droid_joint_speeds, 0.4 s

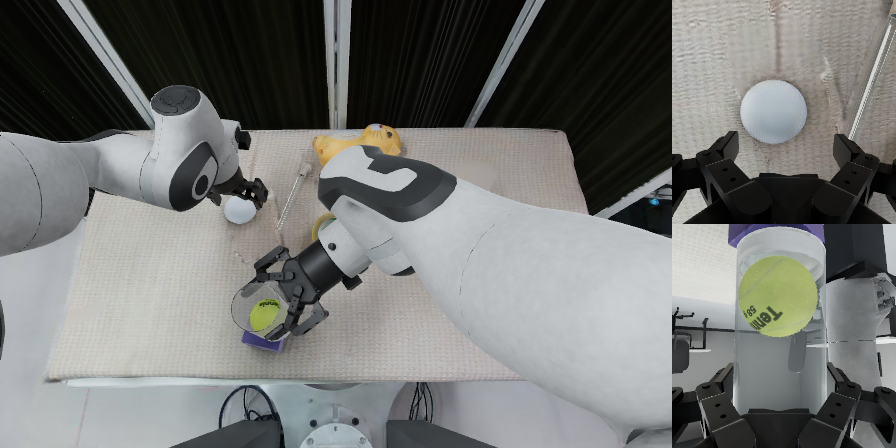R joints 28 9 -4 -139 72 103 -12, 289 119 202, -51 78 -36, -84 -54 2, 72. L joints 32 27 -35 -125 21 145 -55, 550 207 69, -2 -6 -100, -12 -99 6, 85. Camera 179 1 848, 38 -1 -92, 0 -100 1

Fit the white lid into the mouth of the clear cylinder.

[0.01, 0.05, 0.03, 0.03, 0.07, -0.04, -0.07, 0.62, -0.07, 0.03, 0.08, 0.02, 0.09, 0.01, -0.09, 0.00]
